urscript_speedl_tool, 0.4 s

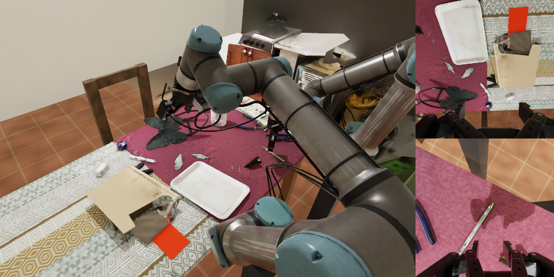R 305 800 924, 0 100 0, -32 0 -95, 44. L -103 460 678, -32 89 32, -73 -2 -68, 88. Camera 875, 0 63 78, 100 0 0

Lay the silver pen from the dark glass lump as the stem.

speedl(in_tool([0.016, -0.041, 0.011, 0.00, 0.00, 0.84]), a=5) # right
rq_move(127) # right
speedl(in_tool([0.000, 0.000, 0.000, 0.00, 0.00, 0.00]), a=5) # left
rq_move(0) # left
